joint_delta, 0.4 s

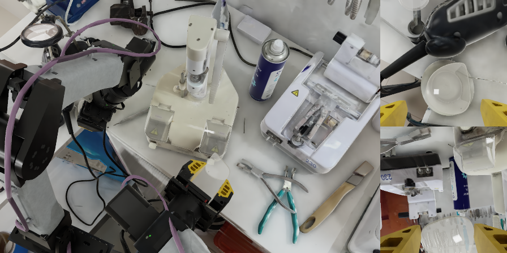R joints 72 91 50 -39 65 -98, 227 -13 147, 88 -20 -42, 25 97 7, 46. L joints -2 108 64 -55 -33 -105, 291 312 54, -11 55 -83, 98 19 0, 66. Camera 46 -47 831, 35 15 -92, 41 -91 0

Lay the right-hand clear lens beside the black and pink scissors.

R500500500500500500496 L444335447471549673501
